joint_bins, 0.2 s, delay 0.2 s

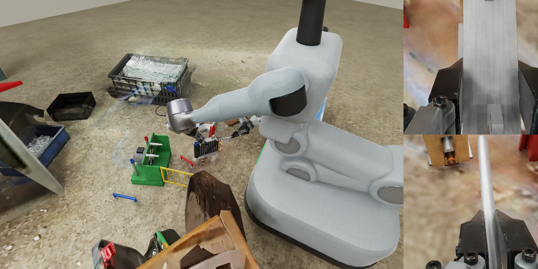R joints -73 37 -29 82 32 24 2, 266 -191 65, 60 55 -57, 67 -74 -1, 8. L joints -2 -75 88 -55 -28 -17 50, 374 -29 108, -36 -44 -82, -77 63 0, 29. Camera -36 773 1090, 34 -62 -71, -88 -48 0

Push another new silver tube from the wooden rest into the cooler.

130 129 127 128 124 127 126 5 128 128 128 128 128 128 128 0
